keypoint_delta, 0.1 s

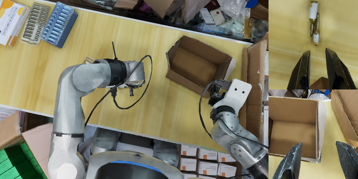R 262 707 69, 26 70 67, 93 0 -36, 46. L 7 827 101, 4 100 -2, -8 2 100, 19. Camera 866, 0 100 9, 100 0 0

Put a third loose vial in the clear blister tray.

R500500500496500502504500498 L497501500489500509487501500
